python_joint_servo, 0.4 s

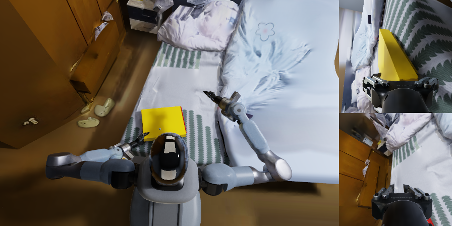R joints -10 15 -7 115 153 -21 44, 569 -221 401, 72 45 -52, -10 -69 -72, 27. L joints 36 -9 53 -114 38 6 -22, 358 169 78, 65 -63 -42, -32 28 -91, 103. Camera -142 2 1398, 48 1 -88, 6 -100 2
right.servo_j([-0.167, 0.269, -0.121, 1.999, 2.667, -0.359, 0.774])
right.gripper.move(0.027)
left.servo_j([0.627, -0.165, 0.930, -1.993, 0.655, 0.103, -0.385])
left.gripper.move(0.103)

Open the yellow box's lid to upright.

left.servo_j([0.582, -0.045, 0.879, -2.113, 0.423, 0.001, -0.335])
